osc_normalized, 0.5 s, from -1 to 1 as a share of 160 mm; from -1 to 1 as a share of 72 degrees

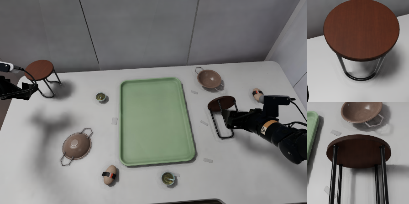R 321 -282 117, 78 19 -60, 6 -97 -23, 100. L 468 438 150, 73 -21 -64, -29 -96 -1, 100. Camera -10 24 699, 56 -4 -83, -8 -100 0

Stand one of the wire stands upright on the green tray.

[0.250, 0.058, -0.184, 0.003, -0.002, -0.009, -1.00, 0.000, 0.000, 0.000, 0.000, 0.000, 0.000, -1.00]
